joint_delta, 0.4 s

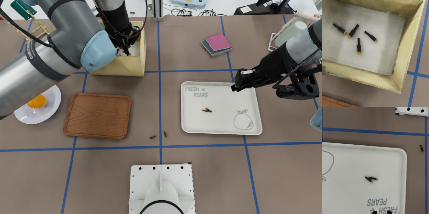R joints 44 -81 124 -82 126 -114, 380 -274 230, 0 26 -97, 2 97 26, 17. L joints -46 -141 -91 -75 -120 -65, 554 113 226, 0 0 -100, 17 -99 0, 5. Camera 189 -7 648, 30 -1 -95, -3 -100 0

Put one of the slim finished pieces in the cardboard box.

R500500500500500500501 L478458634418488520495
